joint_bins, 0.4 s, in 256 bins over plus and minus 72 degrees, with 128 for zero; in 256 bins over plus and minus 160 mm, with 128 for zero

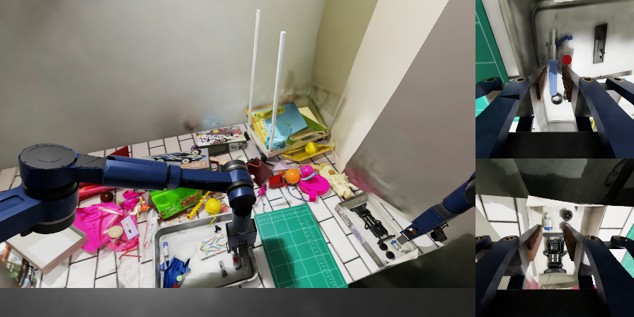R joints -44 5 -116 -97 -39 19, 307 -541 84, -2 4 -100, -36 93 4, 32. L joints 17 105 -49 102 -66 -89, 286 -11 27, 0 0 -100, -19 98 0, 23. Torso joints 27. Base. Camera 22 -1 794, 66 0 -75, 0 -100 0

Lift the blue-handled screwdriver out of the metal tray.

145 132 136 180 120 96 111 129 129 130 129 129 129 0 128 128 128 128
